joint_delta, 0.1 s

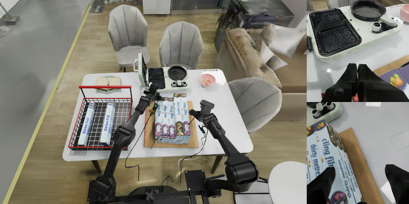R joints 10 80 -60 -17 39 46, 365 -261 196, 60 -8 -80, -36 -92 -18, 84. L joints -25 145 -133 -6 28 6, 606 -12 111, 71 -38 -59, -47 -88 0, 0. Camera -118 30 1055, 57 -1 -82, -4 -100 -1

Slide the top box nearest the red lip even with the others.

R500500500500500500499 L498484538486484515500
